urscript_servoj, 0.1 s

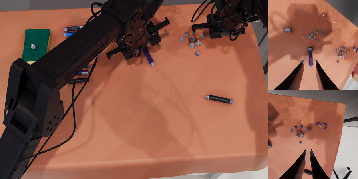R joints 8 119 97 -51 -1 0, 462 -246 89, 24 3 -97, 12 -99 0, 9. L joints -38 146 134 -56 -2 -62, 456 -52 51, 27 -19 -94, 36 -89 28, 26. Camera -31 -9 850, 42 -2 -91, -4 -100 0
servoj([0.1424, 2.0765, 1.6887, -0.8821, -0.0118, 0.0038]) # right
rq_move(228) # right
servoj([-0.6572, 2.5477, 2.3332, -0.9744, -0.0401, -1.0756]) # left
rq_move(174) # left

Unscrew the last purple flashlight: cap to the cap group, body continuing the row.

servoj([0.1418, 2.0761, 1.6879, -0.8821, -0.0118, 0.0008]) # right
rq_move(229) # right
servoj([-0.6567, 2.5572, 2.3391, -0.9712, -0.0302, -1.0672]) # left
rq_move(175) # left
